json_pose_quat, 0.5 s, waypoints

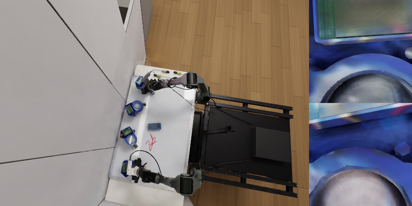R 488 -308 86, 40 -24 -88, -53 -85 -2, 86. L 464 348 88, 46 2 -89, 5 -100 0, 86. Camera 342 119 1288, 4 -24 -97, -99 -16 0
{"right": {"position": [0.488, -0.308, 0.086], "rotation": [0.059, 0.932, -0.271, 0.234], "gripper": 0.086}, "left": {"position": [0.464, 0.348, 0.088], "rotation": [0.003, -0.971, -0.024, -0.237], "gripper": 0.086}}

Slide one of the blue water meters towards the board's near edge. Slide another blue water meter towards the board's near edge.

{"right": {"position": [0.445, -0.313, 0.106], "rotation": [0.046, 0.942, -0.208, 0.259], "gripper": 0.046}, "left": {"position": [0.413, 0.308, 0.106], "rotation": [-0.001, -0.965, -0.014, -0.263], "gripper": 0.045}}
